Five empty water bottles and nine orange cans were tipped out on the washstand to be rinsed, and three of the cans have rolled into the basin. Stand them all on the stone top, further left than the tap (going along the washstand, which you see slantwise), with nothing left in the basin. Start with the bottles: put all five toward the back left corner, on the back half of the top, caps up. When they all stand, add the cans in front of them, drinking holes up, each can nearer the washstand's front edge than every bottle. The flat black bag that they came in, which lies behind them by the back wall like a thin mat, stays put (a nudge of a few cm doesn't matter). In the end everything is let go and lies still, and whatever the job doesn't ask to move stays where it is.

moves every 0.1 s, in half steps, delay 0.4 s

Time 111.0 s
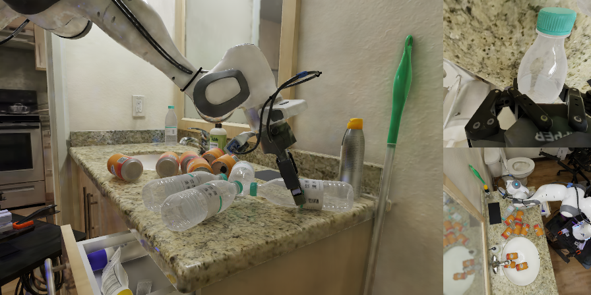C508 R546550393540591491520500598062e411448400

R487406500
R482430500
R479458501501500507490
R479482501501498507490
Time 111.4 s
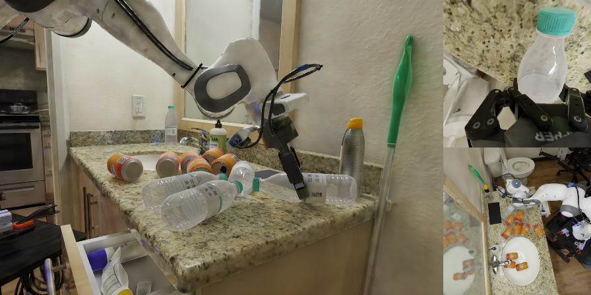C508 R548545393542591491520500598062e411447400

R479496503499498506490
R479498501499498506490
R479498501499498506490
R481496502
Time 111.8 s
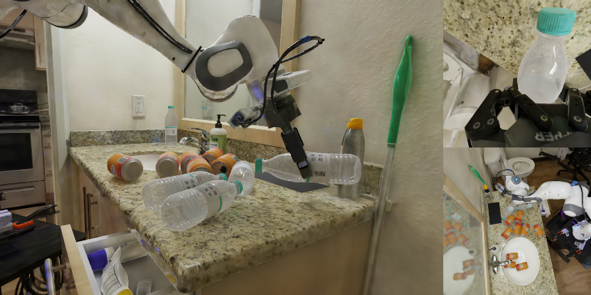C508 R548535393542590491521500598062e409443400

R484492501
R488492501
R490492502
R495496502
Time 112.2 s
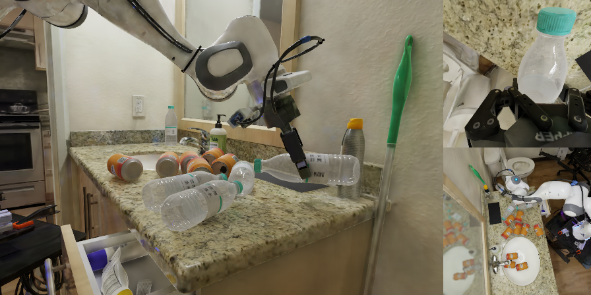C508 R548536393541591491521500598062e409442400

hold
hold
R502504501
R504502500
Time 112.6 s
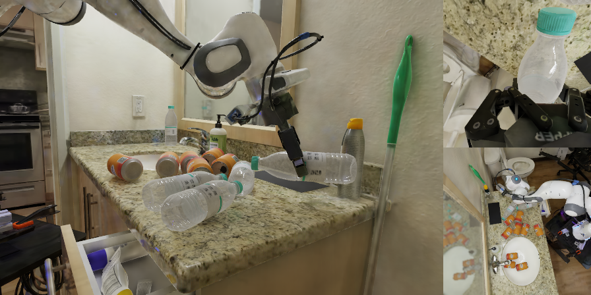C508 R546535393540591491520500598062e408441400

R505500498
R505500498
R505500498
R505500498
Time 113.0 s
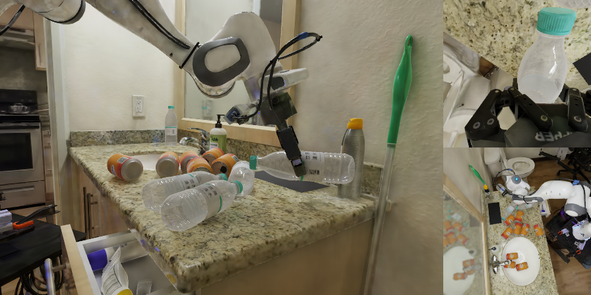C508 R545535393539592492520500598062e407440400

R505500498
R502488514505504498490e498496504
R494456557517510497490e484474510
R476408622534520499490e461442519
R446354697555530503490e433406527
R442376664545524505490e440414521
R405346698553528511490e412392523
R363326731563532518490e387380519
R381368678549526518490e407406511
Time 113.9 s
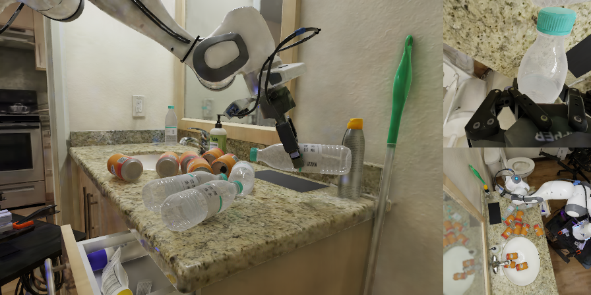C508 R546531399540591497523493597062e407439401

R341344704553524524490e384398513
R306334716556524531490e364398508
R341378660543520526490e391422503
R318370661541516530490e377424499
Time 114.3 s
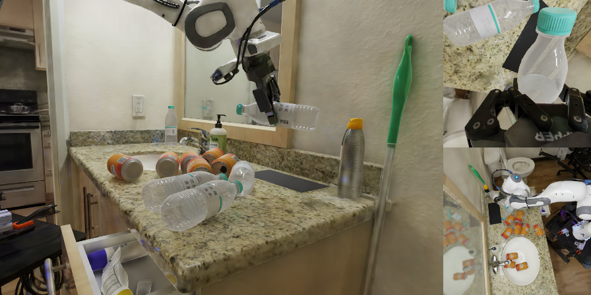C508 R536504436539590521536464586062e395424406

R309380648537516532490e377434496
R311392635535514533490e381444492
R347420595525512526490e403456492
R404458544512510517490e436472490
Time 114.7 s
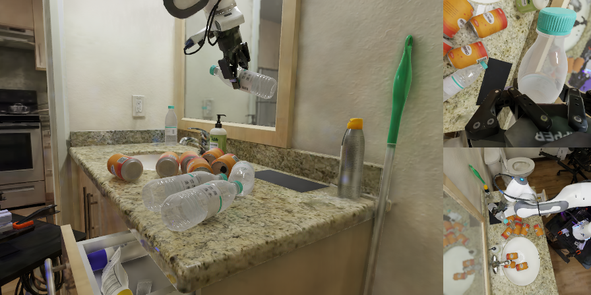C508 R517483467532585541545448572062e382413408

R453490503504510511490
R487508487500510509490
R498512486501508507490
R502508487501508507490
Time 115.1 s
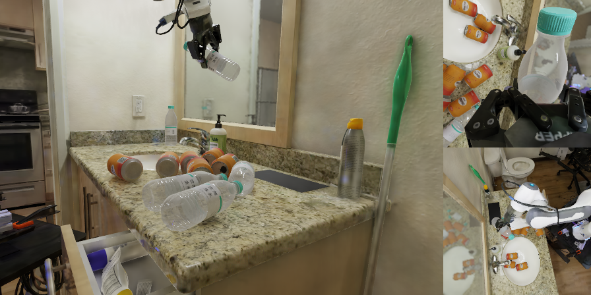C508 R489463492522579557555442560062e366404408

R503504490500508504490
R501500494500506504490
hold
hold
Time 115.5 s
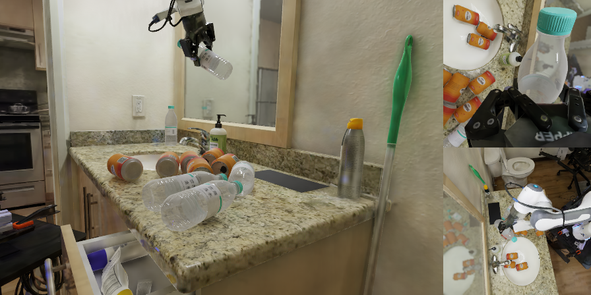C508 R485463492521580557557443559062e362403408

hold
hold
hold
R499504515502500501490e507502504
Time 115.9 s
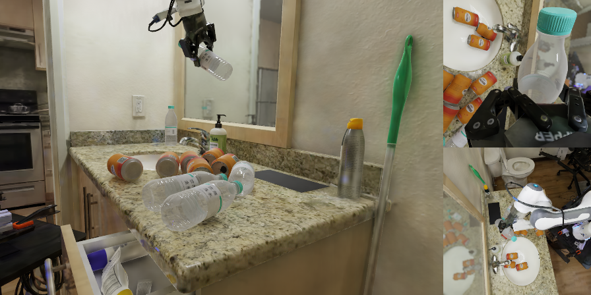C508 R485463491521580557560444557062e362403407

R496522565508500506490e528512516
R489548638521500517490e560530537
R480580718532500530490e596554562
R472612788545504540490e628584589
R490592728536504531490e612576576
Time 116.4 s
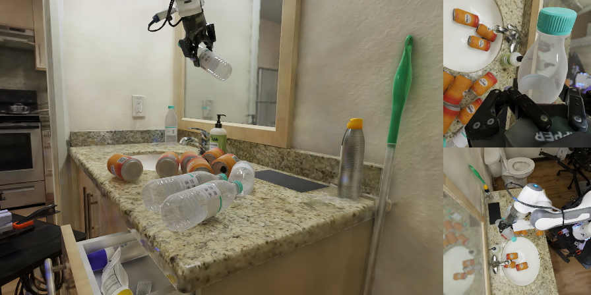C508 R485463491520580557561444556062e362403407

R478610749537510541490e619600593
R457622763542516555490e614622607
R470588707534514544490e588602587
R448614724534518553490e585626603
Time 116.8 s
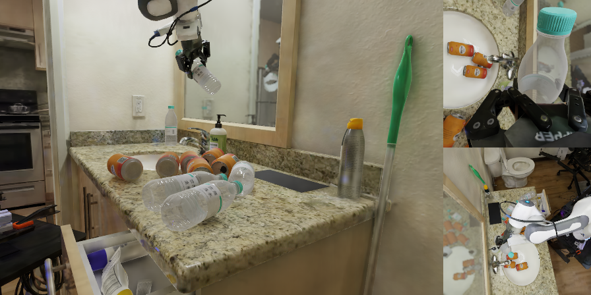C508 R476473519508574567569447550062e370408414

R430632724533524564490e573644613
R451602673526520551490e553618590
R440622669520524553490e544632596
R440624651517526555490e533634590
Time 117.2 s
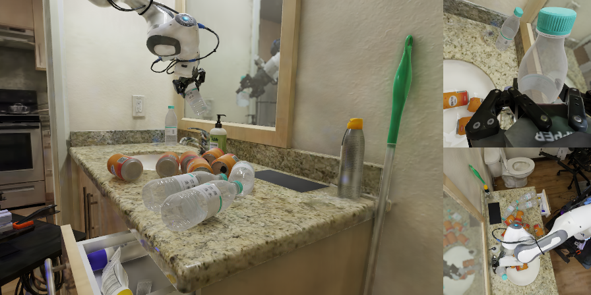C508 R465489552494562578582458539062e383420426

R440618638515526555490e523628583
R459602605511522541490e512608569
R488570568507518526490e507578548
R512538538504514513490
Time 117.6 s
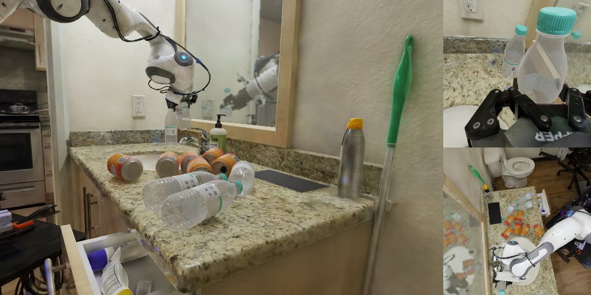C508 R451505577484550585594480529062e390435438

R523516521504512506490
R522510513502510501490
R514514512502508501490
R511520510500508500490
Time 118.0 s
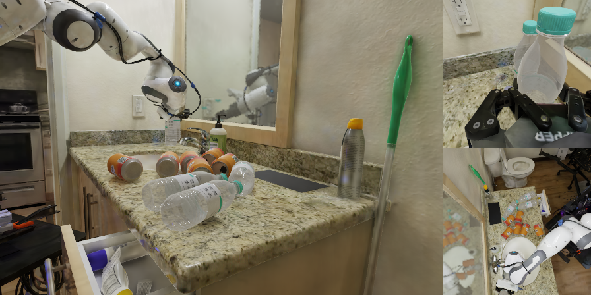C508 R441518591480542588597499522062e392446446

R506522510
R504520509
R501512507
R503504504
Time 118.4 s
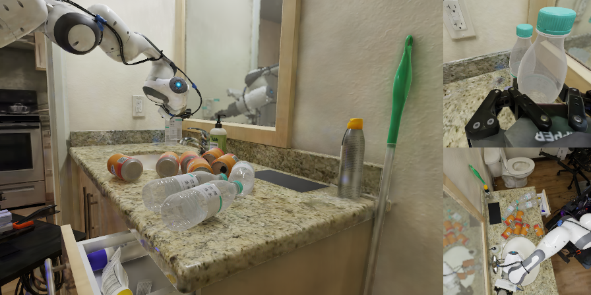C508 R443517592482541590598500520062e393448446

hold
R504496497
R502498496
hold
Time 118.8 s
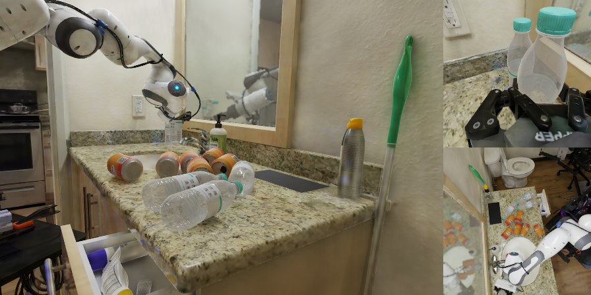C508 R444520593484541590598501517062e393450448

R496500498
R495500497
R496500498
R497498496
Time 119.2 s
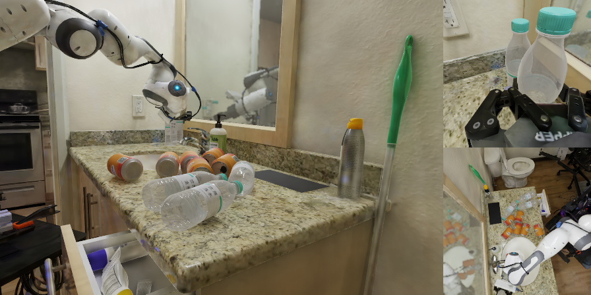C508 R444520593485541590599500517062e393450448

R497498496
R497498496
R497514496
R497532496
